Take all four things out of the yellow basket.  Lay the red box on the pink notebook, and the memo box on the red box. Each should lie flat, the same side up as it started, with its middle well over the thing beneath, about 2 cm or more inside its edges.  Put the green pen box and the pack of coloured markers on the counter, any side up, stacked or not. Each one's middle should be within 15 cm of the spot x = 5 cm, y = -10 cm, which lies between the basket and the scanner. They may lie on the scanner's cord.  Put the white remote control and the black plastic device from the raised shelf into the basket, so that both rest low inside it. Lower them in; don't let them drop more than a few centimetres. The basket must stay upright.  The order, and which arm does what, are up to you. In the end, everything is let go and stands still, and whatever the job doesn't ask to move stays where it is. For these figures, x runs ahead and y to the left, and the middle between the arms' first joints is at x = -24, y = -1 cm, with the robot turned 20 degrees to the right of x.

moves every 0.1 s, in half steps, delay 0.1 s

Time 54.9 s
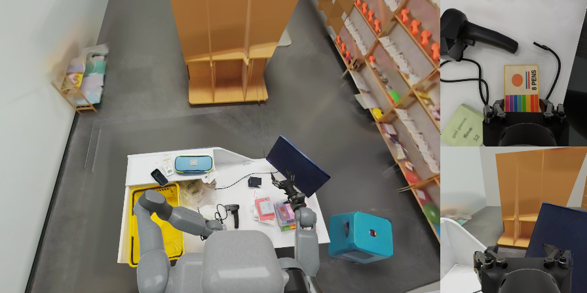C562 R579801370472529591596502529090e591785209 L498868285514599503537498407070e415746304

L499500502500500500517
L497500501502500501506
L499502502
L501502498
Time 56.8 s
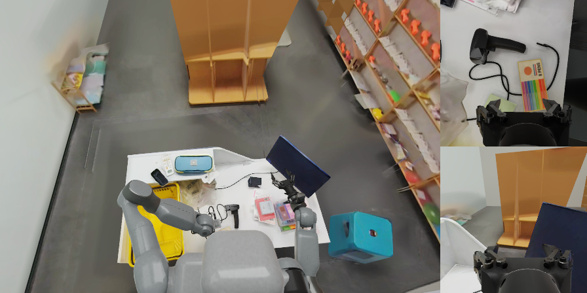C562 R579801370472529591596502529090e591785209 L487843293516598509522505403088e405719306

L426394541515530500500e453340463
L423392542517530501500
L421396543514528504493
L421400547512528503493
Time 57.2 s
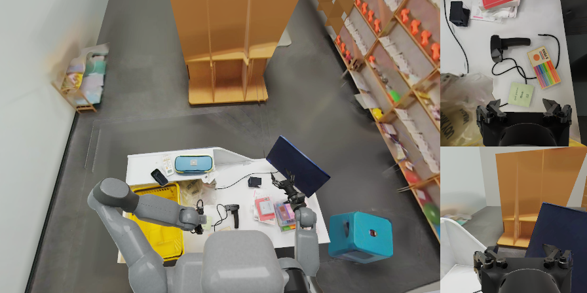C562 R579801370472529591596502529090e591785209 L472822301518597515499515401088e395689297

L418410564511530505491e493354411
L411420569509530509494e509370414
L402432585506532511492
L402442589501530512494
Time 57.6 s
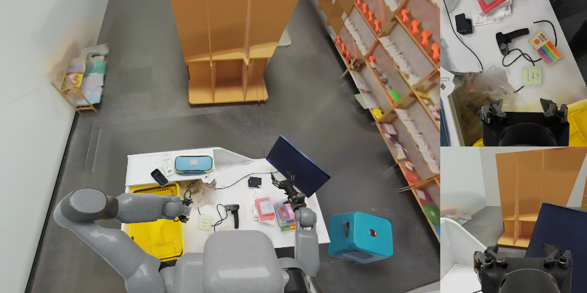C562 R579801370472529591596502529090e591785209 L456805312519597515474519405078e392663281

L400452602500528513491
L401462604498528514494e505490494
L399466605495528515492e502506510
L402466607495526515494
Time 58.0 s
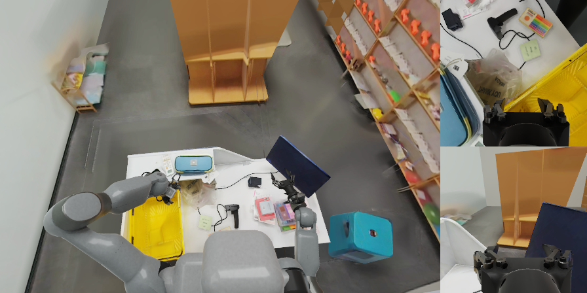C562 R579801370472529591596502529090e591785209 L436796329513599507451513414068e394656275

L401462604495526515494
L404458599495526515500
L415466589497520512500e497526525
L428476579498514508500e491534524
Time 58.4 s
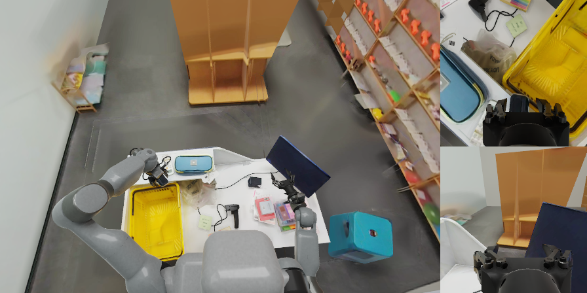C562 R579801370472529591596502529090e591785209 L416789347503600500433502425062e397658280

L456498557500508504500
L479512541
L496510518
L498502508
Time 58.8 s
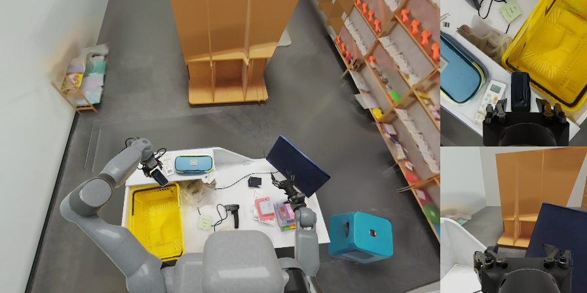C562 R579801370472529591596502529090e591785209 L408789357500600499429499429062e397663285

L502498505
L503498503
hold
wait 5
L498520499
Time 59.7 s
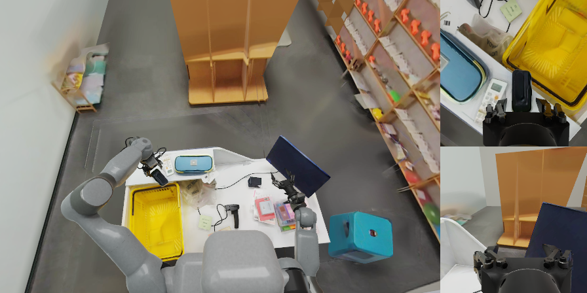C562 R579801370472529591596502529090e591785209 L408789358500600499429499429062e397664286

L496540498
L494570495500496500507
L493586497500494500507
L494574493498498499505e485550522
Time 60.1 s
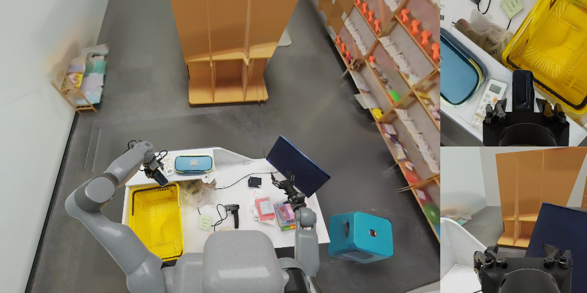C562 R579801370472529591596502529090e591785209 L408799358500600500430500429065e397667289

L496552498e485542513
L499524502500498500460
L500508500500498500460
L499500502500498500460
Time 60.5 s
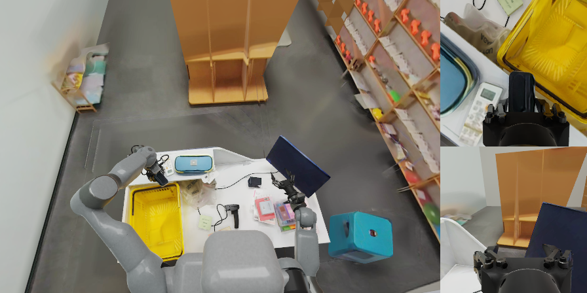C562 R579801370472529591596502529090e591785209 L407808357500600499430499428055e395674292

L499500502500500500460
L497500501500500500460
L497498501500500500460
L499490502
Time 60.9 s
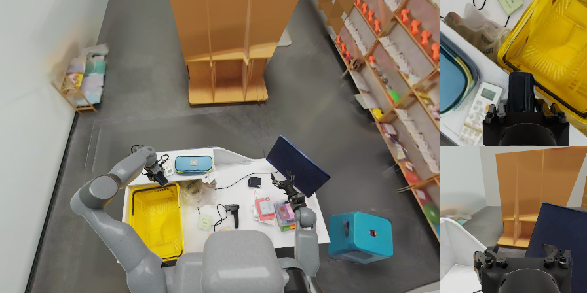C562 R579801370472529591596502529090e591785209 L407808358500600499430499428053e395674292

L499480502
L499462502
L500452500
L500460500
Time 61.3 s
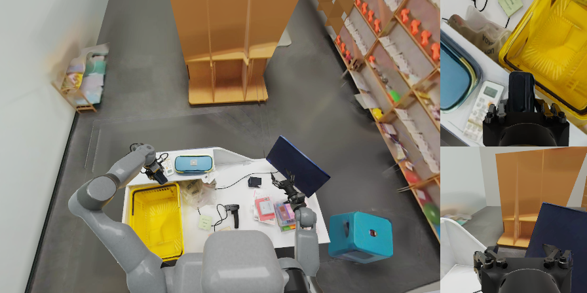C562 R579801370472529591596502529090e591785209 L407802358500600499430499428053e395672290

L498474499
L497488497e487500490
L497496497e488504492
hold
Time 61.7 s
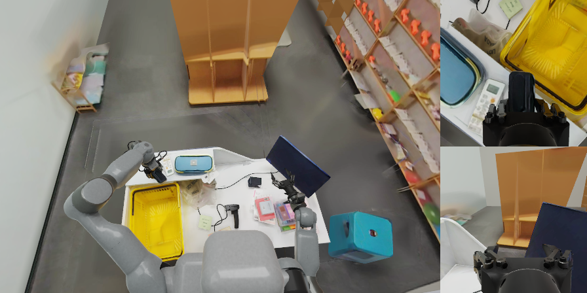C562 R579801370472529591596502529090e591785209 L407798358500600499430499428053e394670288

hold
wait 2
L496500480
L491500463500502500490
L491508423502512501490
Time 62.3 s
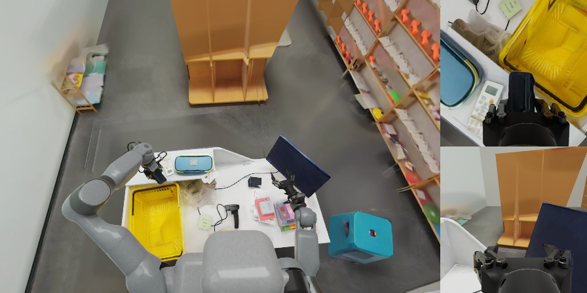C562 R579801370472529591596502529090e591785209 L407798357500600499430499428053e393670287

L497516393502520501490
L507532365498526499490e432510414
L511540362498530499490e431524411
L513562381496530500490
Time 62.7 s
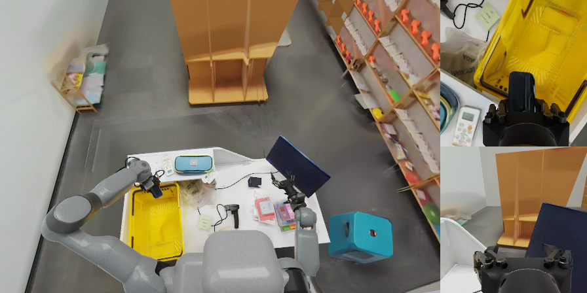C562 R579801370472529591596502529090e591785209 L404802335498600502420499440053e382669272

L510576401496528500490
L499602427494528499490e477554507
L494624442491528500490
L484632468494526499490
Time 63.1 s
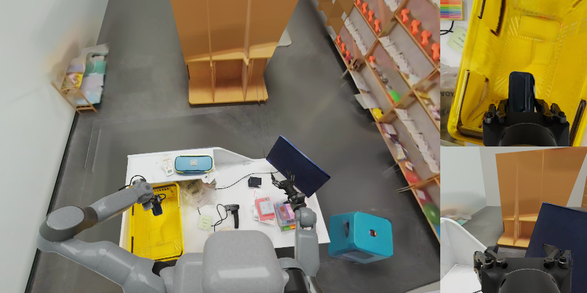C562 R579801370472529591596502529090e591785209 L405820318497600500408497460053e375678268

L475632488496526498490e503584552
L465634499501524498490e504590548
L465632504502522496490
L470614504500514500490
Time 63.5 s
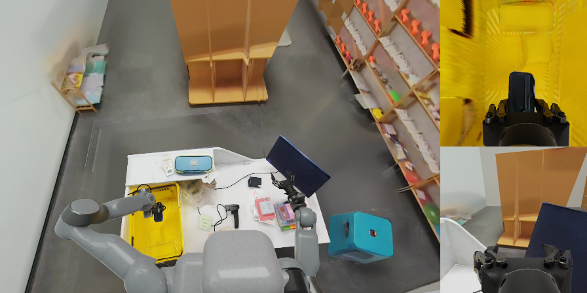C562 R579801370472529591596502529090e591785209 L402843316499600500403499477053e375693277

L478596505499506502490
L489566506e510554520
L490542502e502538505
L494518504500500500517
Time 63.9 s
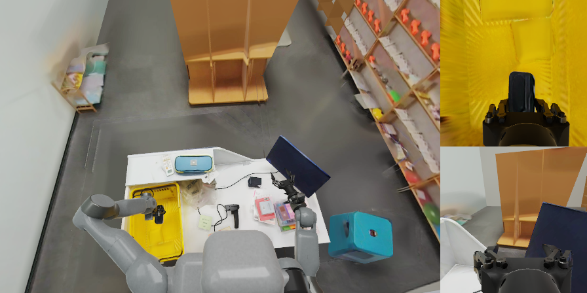C562 R579801370472529591596502529090e591785209 L398864316499600499401499484053e379707286

L497506501500500500517
L500500504502500501515
L502500501500500500505
hold
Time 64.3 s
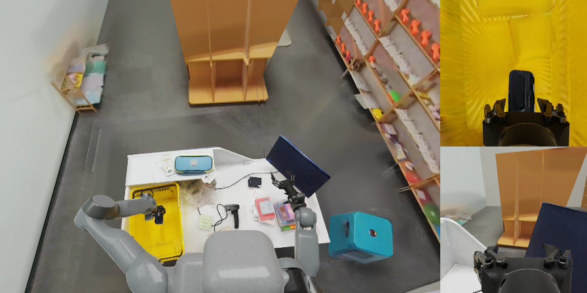C562 R579801370472529591596502529090e591785209 L397866317499600500401499484068e379709286

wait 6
L499486502
L499470502
L497432505
L498404504502500501500
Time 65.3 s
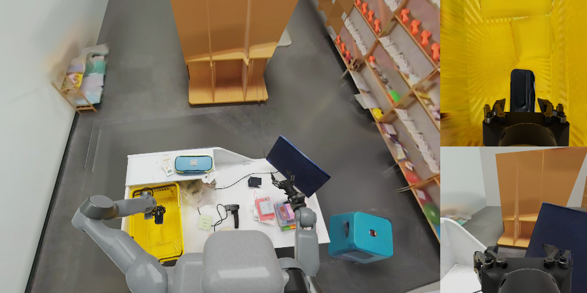C562 R579801370472529591596502529090e591785209 L397863317500600500401499484069e379707285

L505382518505500503500
L510374522505498503500e463442422
L514372533507498503500e468452421
L518372541508498502500
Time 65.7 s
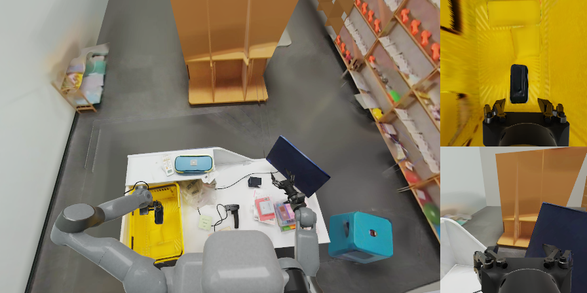C562 R579801370472529591596502529090e591785209 L396837320496600501402496483069e372692271

L525376556511498501500
L524384564513496501500
L528396579513494501500
L529404595515494500500
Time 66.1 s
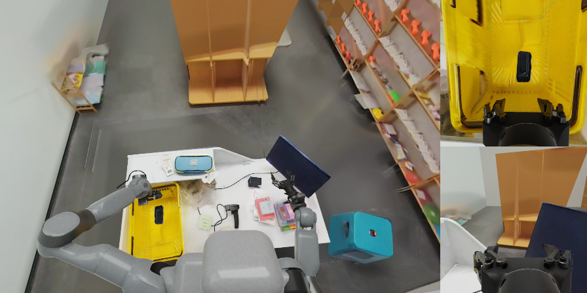C562 R579801370472529591596502529090e591785209 L400816329495600506402497480069e370684263

L522420609519492502500
L518434618518490504500
L521444622518490504500
L522450625520490505500e538498557
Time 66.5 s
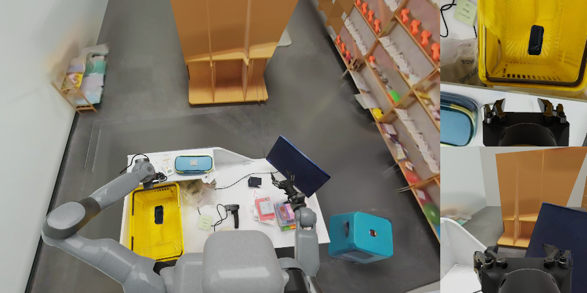C562 R579801370472529591596502529090e591785209 L406799350494598517403499474069e377676270

L530454606517490506495e534502551
L540454589515492505495
L536470565512494503500
L526488549508496502500
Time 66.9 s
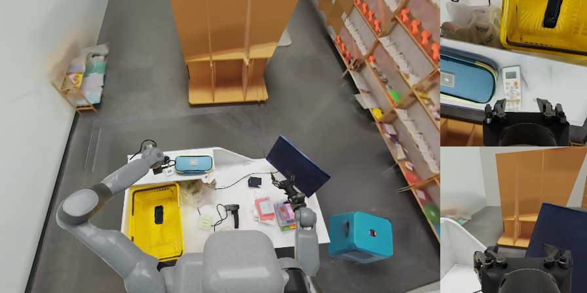C562 R579801370472529591596502529090e591785209 L413789372489595529405499468066e385675281

L509508537
L500516533
L494512517
L495504506
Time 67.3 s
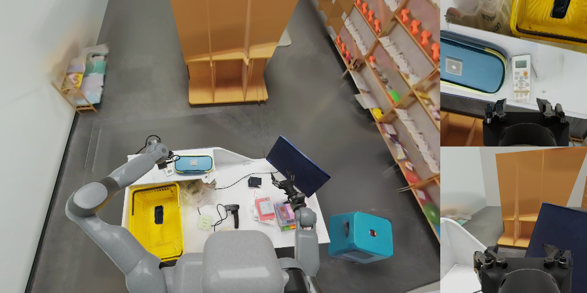C562 R579801370472529591596502529090e591785209 L417790381488594532406500466065e390676287

hold
hold
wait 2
L497518505
L495536511
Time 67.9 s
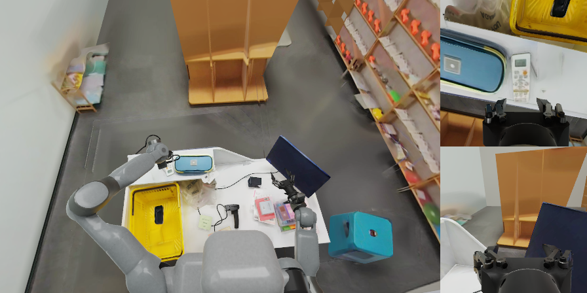C562 R579801370472529591596502529090e591785209 L416790382488594532406500466065e390677288

L488564516499498502493
L485578522499498502493
L485568517500500500495e504548524
L485548513e500540515
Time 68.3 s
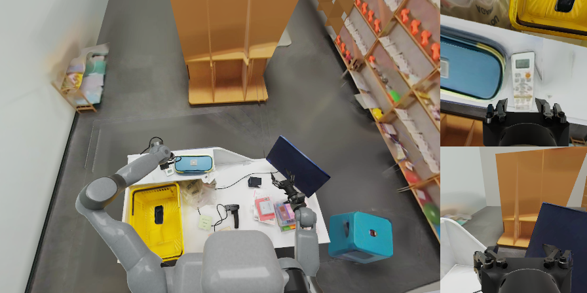C562 R579801370472529591596502529090e591785209 L415803385488594532406499467059e392683294

L494522508500498500460
L497506503500498500460
L500498504500500500460
L499498502500500500460
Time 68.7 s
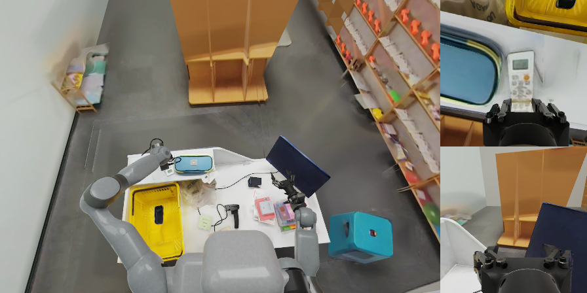C562 R579801370472529591596502529090e591785209 L414807386488594532406499466042e393687295

L499498502500498500460
L500498500500498500460
L499488502
L499480502
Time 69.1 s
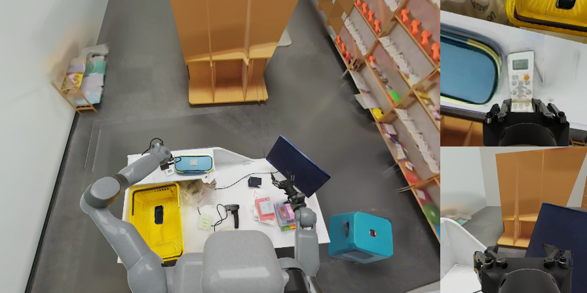C562 R579801370472529591596502529090e591785209 L414807386487594531406499466042e393686295

L499462502
L500450500
L499456502
L500470500e487496485
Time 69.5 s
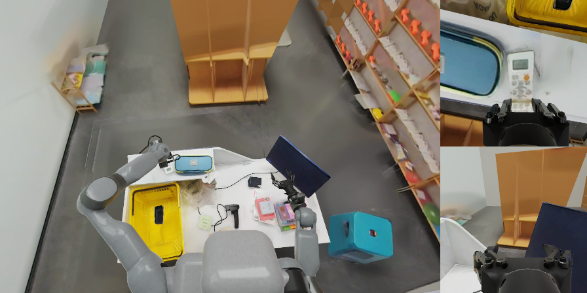C562 R579801370472529591596502529090e591785209 L414801387487594531406499466042e392684294

L499486497e489502491
L500496500
hold
hold
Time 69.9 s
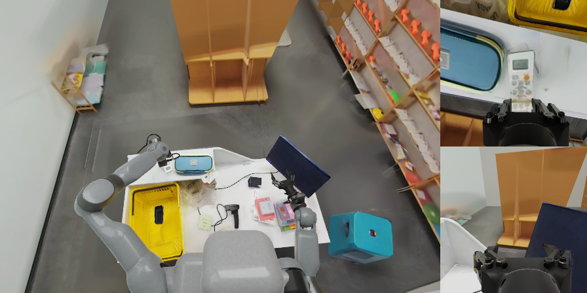C562 R579801370472529591596502529090e591785209 L414797387487594531406499466042e390683291

L500496480500502500490
L501494463501504498490
L502496424503512499490
L504502392503518499490
L513512367500526496490e414524390
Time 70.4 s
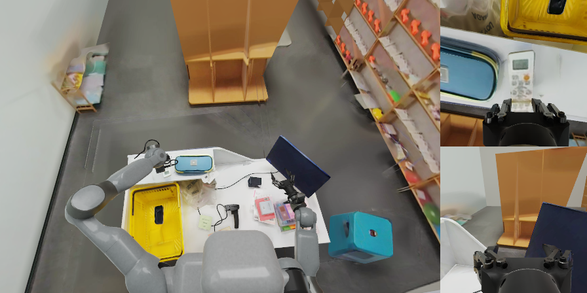C562 R579801370472529591596502529090e591785209 L413796377489593534404499471042e383683283

L518514361503530495490e411546373
L521522360502532496490
L525528360499534497490
L524542366498532499490
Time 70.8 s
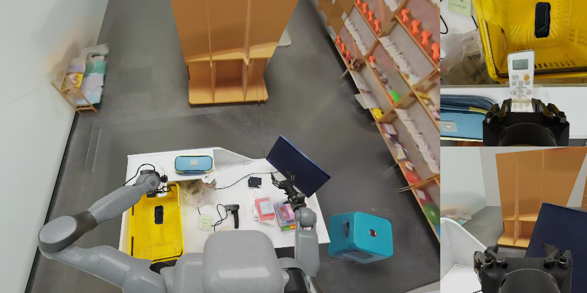C562 R579801370472529591596502529090e591785209 L414800350498593537400500493042e368691259

L524554370499530502490e464592378
L524574381498530504490e478586400
L524590390498528504490
L516604404499526506490
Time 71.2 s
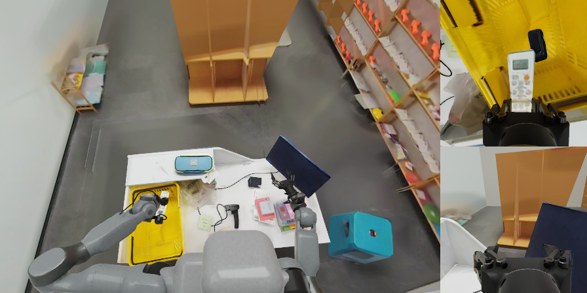C562 R579801370472529591596502529090e591785209 L417812326503593538401496516042e361705237

L513614409498526504490
L504618416497528501490
L493622420498528499490
L488624426492526498490e508502574
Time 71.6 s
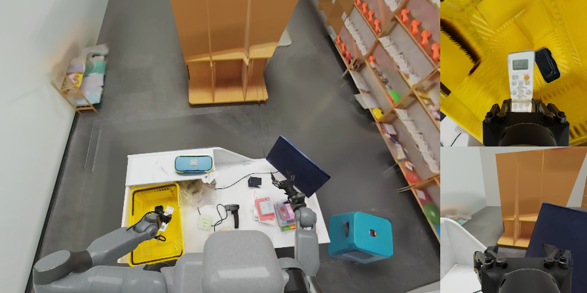C562 R579801370472529591596502529090e591785209 L420834310510592539407494536042e361709237

L487628428486526498490e515516597
L488610459492516498490
L488596474493508501490
L492566488496504500490
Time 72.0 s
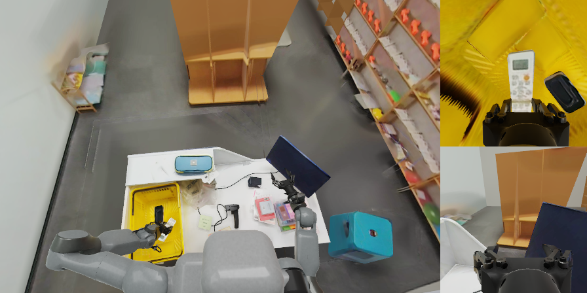C562 R579801370472529591596502529090e591785209 L419855300517593532413499550042e363710254

L493542497
L496520500499500502525
L499506502501500503525
L501500503502500501522
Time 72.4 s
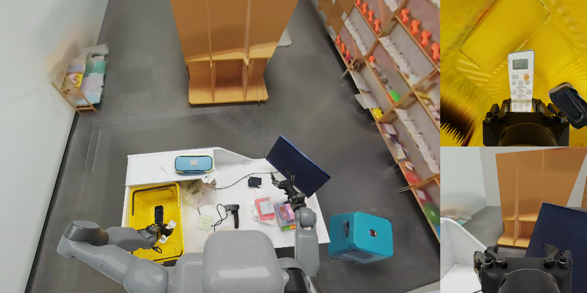C562 R579801370472529591596502529090e591785209 L418865298516594529414499551051e367715264

L501500498501500498508e497502492
hold
hold
hold
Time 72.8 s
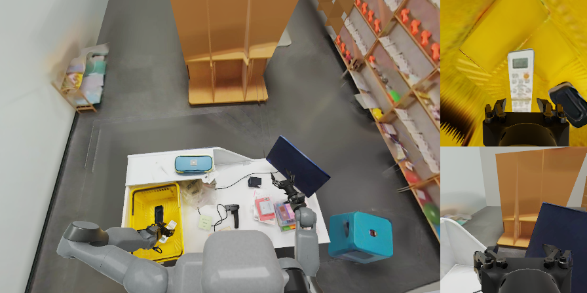C562 R579801370472529591596502529090e591785209 L418865298517594530414499551066e367716263

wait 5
L502486501
L503472499
L506438496498498499500
L510412493498496499500
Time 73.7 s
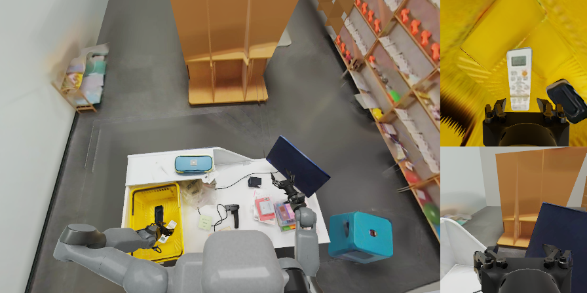C562 R579801370472529591596502529090e591785209 L417861298516594530414499551066e365714257

L514412493497488497500
L512426488496484494500
L492430488495486496505e504542306
L474428490495490497505
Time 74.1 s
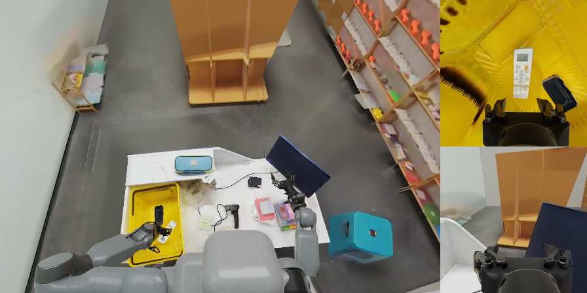C562 R579801370472529591596502529090e591785209 L417845295515595527410501544067e361711230

L460420506502496496509
L456418509506502496506e526484404
L458416509508506497510e519460439
L466414513508512497507
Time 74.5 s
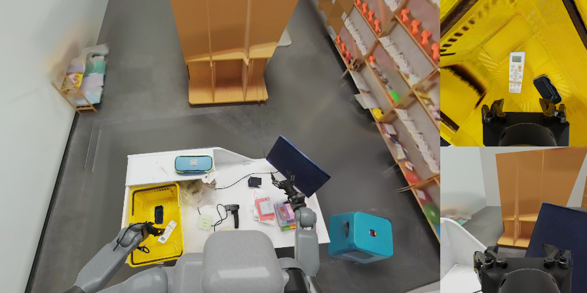C562 R579801370472529591596502529090e591785209 L409830294517595527410504544076e366715201

L486414516505512503510
L504414520506508507507e505466489
L523432517505508504506e497462505
L516458508502506505500
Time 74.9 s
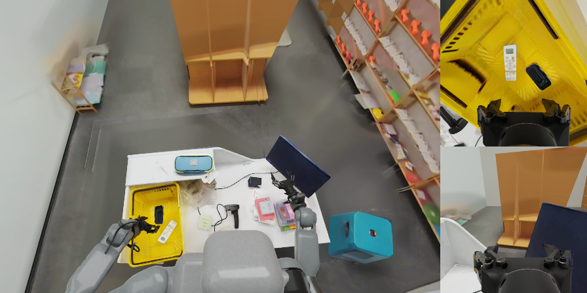C562 R579801370472529591596502529090e591785209 L407813297518594530413501550087e369709194

L512480503
L508492502
hold
hold
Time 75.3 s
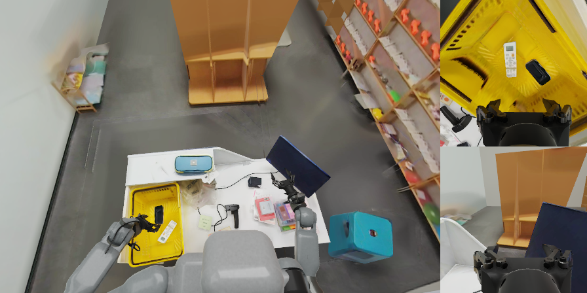C562 R579801370472529591596502529090e591785209 L408809298517594530414499552088e369707194

hold
hold
hold
hold
